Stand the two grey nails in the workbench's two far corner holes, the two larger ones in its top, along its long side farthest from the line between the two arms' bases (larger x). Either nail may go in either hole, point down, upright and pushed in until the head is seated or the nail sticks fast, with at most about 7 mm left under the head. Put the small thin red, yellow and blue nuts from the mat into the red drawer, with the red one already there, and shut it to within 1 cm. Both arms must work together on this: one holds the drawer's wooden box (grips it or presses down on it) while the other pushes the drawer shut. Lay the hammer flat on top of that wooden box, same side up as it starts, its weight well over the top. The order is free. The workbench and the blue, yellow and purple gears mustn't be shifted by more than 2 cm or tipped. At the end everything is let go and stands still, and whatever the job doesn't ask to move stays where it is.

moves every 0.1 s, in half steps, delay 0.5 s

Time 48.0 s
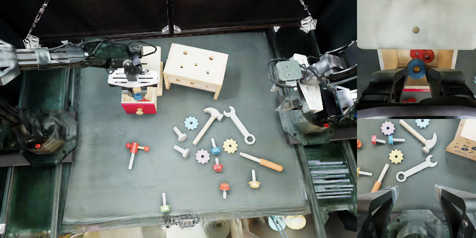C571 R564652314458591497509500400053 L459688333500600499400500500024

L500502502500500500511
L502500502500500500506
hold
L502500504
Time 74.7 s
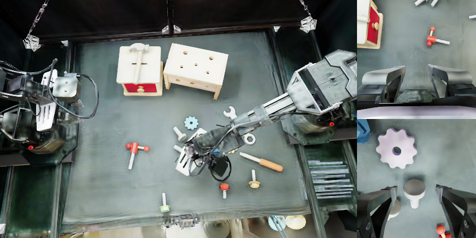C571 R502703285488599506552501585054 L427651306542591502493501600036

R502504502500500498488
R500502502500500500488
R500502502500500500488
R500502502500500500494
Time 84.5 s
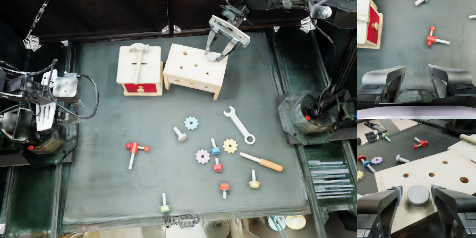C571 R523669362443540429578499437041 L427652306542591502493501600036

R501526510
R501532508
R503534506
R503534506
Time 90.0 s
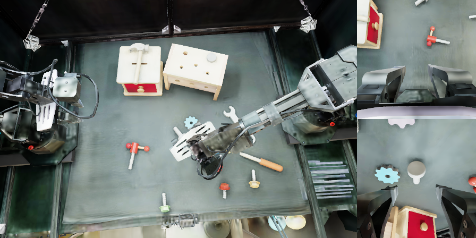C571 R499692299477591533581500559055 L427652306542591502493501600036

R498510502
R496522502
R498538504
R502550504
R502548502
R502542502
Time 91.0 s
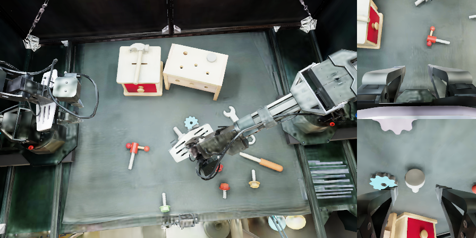C571 R499700300476591533581500558055 L427652305542591502493501600036

R504502502500502500494
R504502502500502500494
R504504502500500500488
R504504502500500500488
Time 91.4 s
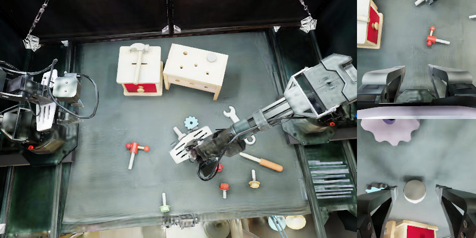C571 R499705300476591533581500558055 L427652306542591502493501600036

R502500502500500500488
R502500502500500500488
R500498502500500500488
R500498502500500500488
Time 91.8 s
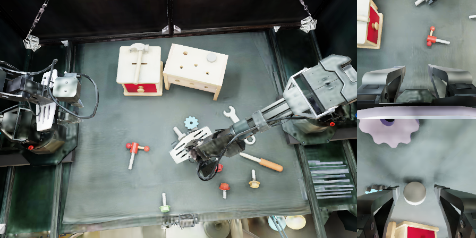C571 R499705300476591533581500558048 L427652306542591502493501600036

R500498502500500500488
R500498500500500500494
R500498500500502500494
R500498500500500500494
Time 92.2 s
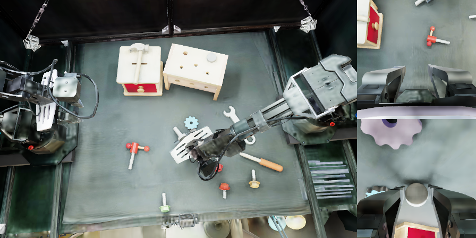C571 R499705300476591533581500558031 L427652306542591502493501600036

R498498500500500500504
hold
hold
hold
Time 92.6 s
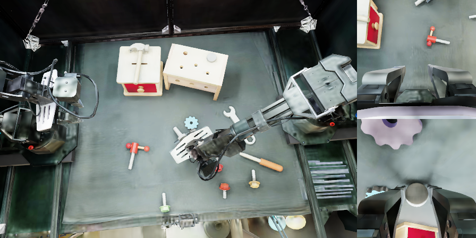C571 R499705300476591533581500558030 L427652306542591502493501600036

R500484500500500500490
R498468500
R494424499498502502490
R490388497
R492364517486522497490
R495358536473540490490
R499386556452562480490
R500416562436574476490
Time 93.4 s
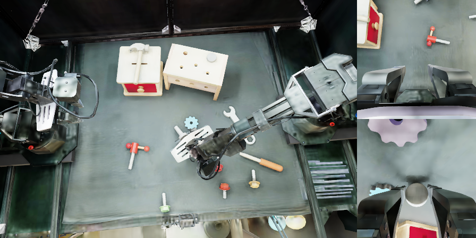C571 R500701301478592534582498558030 L427652306542591502493501600036

R492438562422574477490
R483452557416572478490
R470444564409568486490
R461434571404564491490
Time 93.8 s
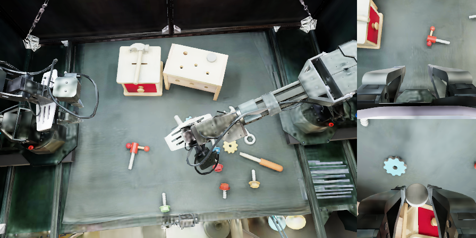C571 R499680306491597524592499539030 L427652305542591502493501600036

R460414589407556504490
R463402601413548512490
R478396608422538521490
R490398612427530526490
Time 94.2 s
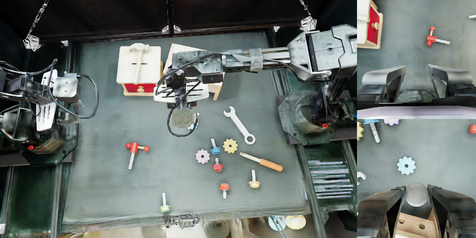C571 R498670319505597475600494495030 L427652306542591502493501600036

R509410619437522532490
R521420626443518535490
R533452623450516538490
R541480620458514538490
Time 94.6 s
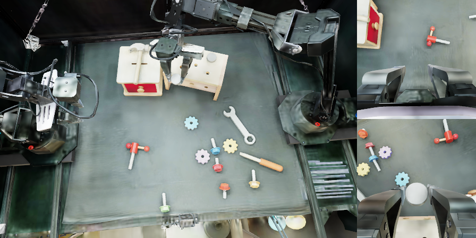C571 R493655338485571431594488468030 L427652305542591502493501600036

R537530584471512532490
R530566549480506522490
R513580513487502509490
R500576496492500501490
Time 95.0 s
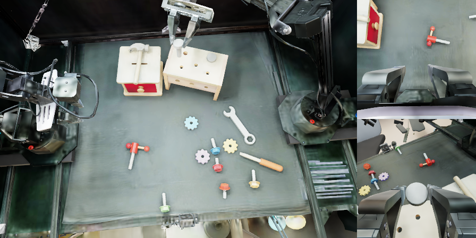C571 R497642360464538415591492459030 L427652305542591502493501600036

R495558491
R495542493
R495524493
R495512491
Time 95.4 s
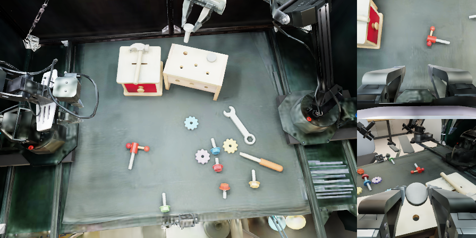C571 R503650373455521413589501454030 L427652305542591502493501600036

R495504491
R497502492
R495502491
R495500493
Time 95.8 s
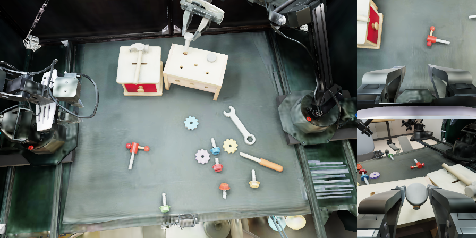C571 R503658373455521413589500454030 L427652305542591502493501600036

R495500493
R497498494
R497500494
R498500496
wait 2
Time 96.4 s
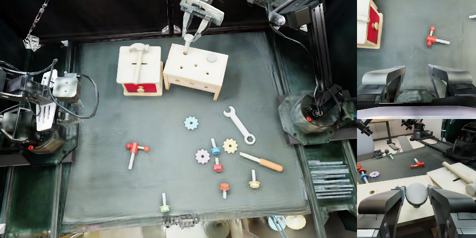C571 R503659373454521413589500453030 L427652305542591502493501600036

hold
R500506500
R500512498500500502490
R500518498
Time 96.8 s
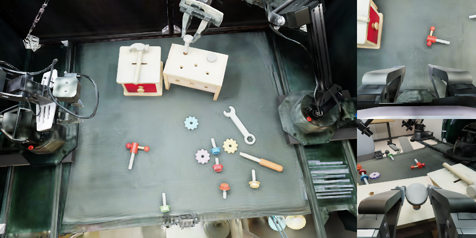C571 R503659372455520413589500454030 L427652305542591502493501600036

R500518498
R500518500
R500518500
R502514502
R503510506
R503508506506500499490
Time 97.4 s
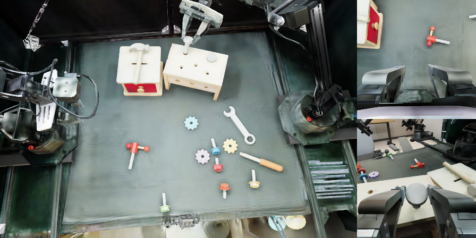C571 R503661372455519413589501454030 L427652305542591502493501600036

R503508506510500497490
R502508500521500490490
R499510494532500483490
R497510490538502479490
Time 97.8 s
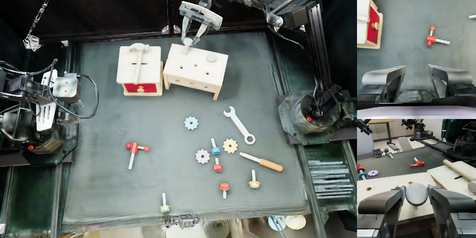C571 R503663372455519413589501454030 L427652305542591502493501600036

R495510489540502480490
R495512488540502480490
R495510488540502480490
R497510492534502483490
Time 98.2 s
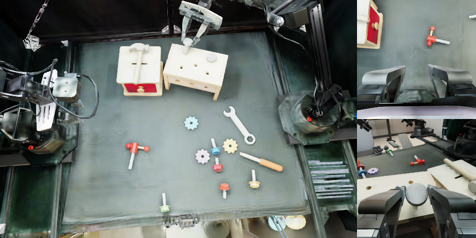C571 R502663371456527414589502455030 L427652305542591502493501600036

R499506494527500486490
R500504498517502493490
R500500500508502497490
R500496500
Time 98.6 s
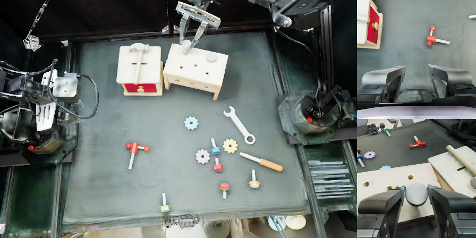C571 R501665369460550423589502455030 L427652305542591502493501600036

R502492500
R502490502
R502490502
R502490502
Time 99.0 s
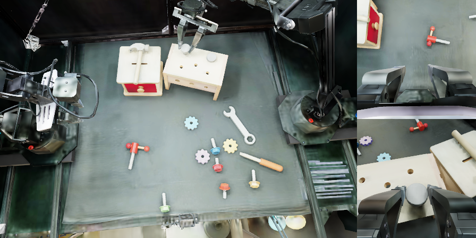C571 R500668368463560429589501455030 L427652305542591502493501600036

R502490502
R502492500
R500492500
R500494500
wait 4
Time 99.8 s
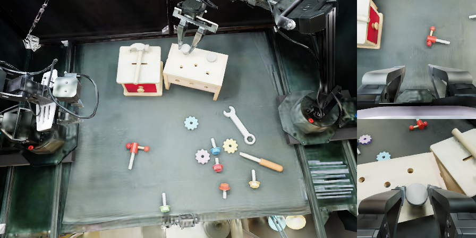C571 R500668368464561430589501454030 L427652305542591502493501600036

R500510500
R500518500
R500528502
R502534502498498502490
R502538500
R504542502496500502490
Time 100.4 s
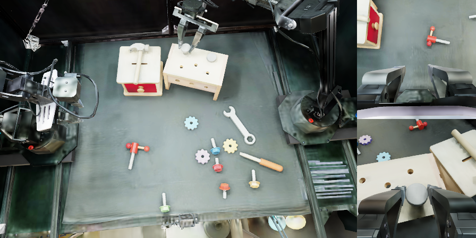C571 R500668368463561430589501454030 L427652305542591502493501600036

R504540502
R506538503494500499490
R504532502
R506528505
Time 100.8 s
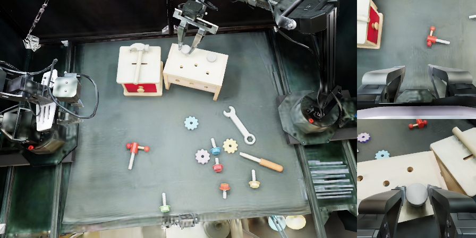C571 R501670368463561430589503455030 L427652305542591502493501600036

R506526505
R506528505
R504522504496500496519
R504514504498500496519
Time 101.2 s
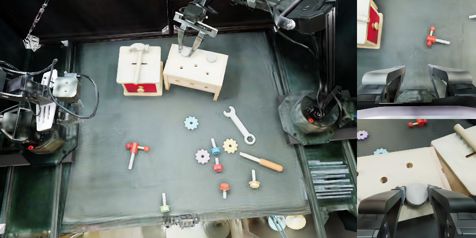C571 R500673367461560430589504454030 L427652305542591502493501600036

R502506504500500496513
R502494504
R502496504
R500496504
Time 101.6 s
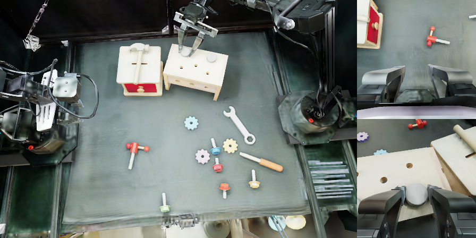C571 R500673367461558429589504454034 L427652305542591502493501600036

R498498504
R498496504
R498496504
R498496504
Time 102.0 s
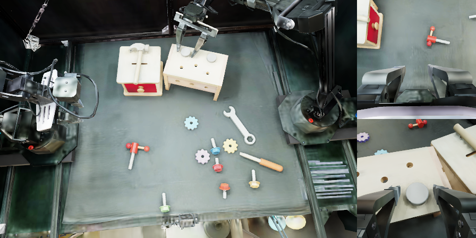C571 R501673368462559429589502454047 L427652305542591502493501600036

R498498504
hold
hold
hold
R502492504
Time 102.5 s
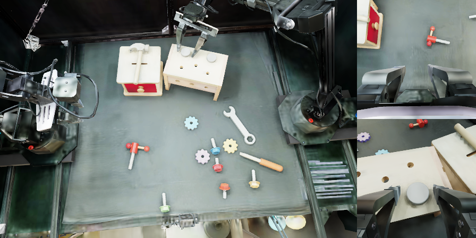C571 R501672368462559429589502454047 L427652305542591502493501600036

R503480508
R515458511
R528438519
R543430518500500500500
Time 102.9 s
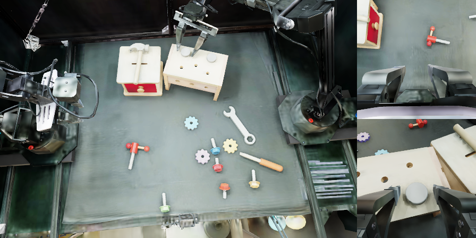C571 R501672368462559429589502454047 L427652305542591502493501600036

R551428515
R543444508
R532462503
R518480500
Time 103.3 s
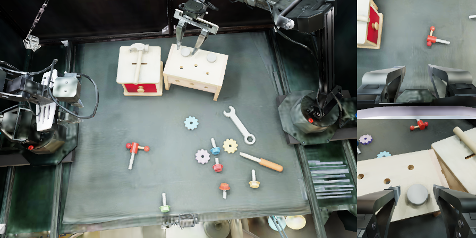C571 R502668369464559428589500455047 L427652305542591502493501600036

R510488497
R508490499
R506492499
R506492499
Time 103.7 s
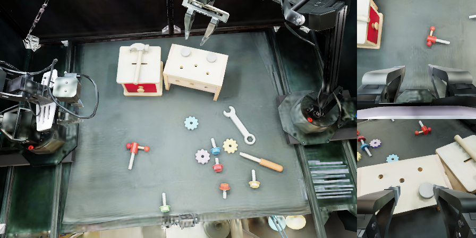C571 R509659371463559428589501455047 L427652305542591502493501600036

R506492499
R504492500
R504498500
hold
hold
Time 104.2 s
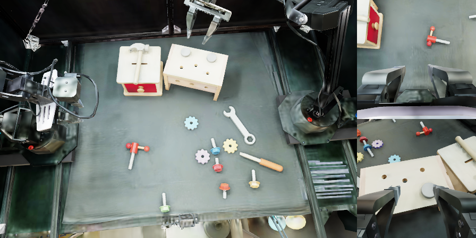C571 R510659370464559428589500455047 L427652305542591502493501600036

hold
hold
hold
hold
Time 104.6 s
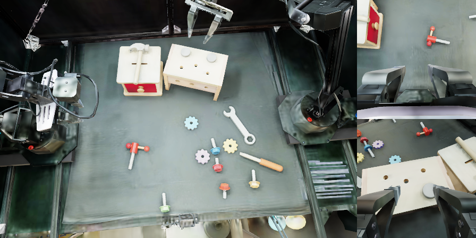C571 R510658370463559428589501455047 L427652305542591502493501600036

hold
hold
hold
hold
